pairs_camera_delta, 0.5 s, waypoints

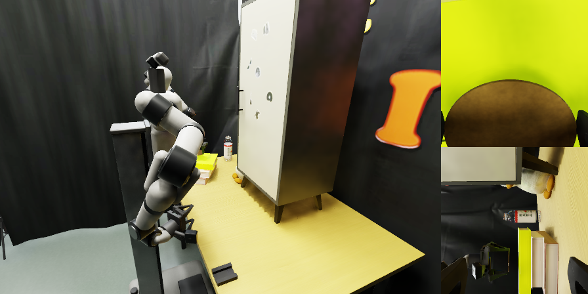R -117 265 852, 59 -28 76, 0 94 34, 66. L -153 32 1380, -1 94 35, -96 -10 26, 86. Camera 672, 0 -94 -34

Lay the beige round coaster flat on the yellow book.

R: position x=+0 y=+0 z=+0 rotation rx=+0.0 ry=-0.3 rz=+0.2 grip=+1 | L: position x=-1 y=+33 z=+15 rotation rx=-0.3 ry=+2.0 rz=+0.4 grip=+4
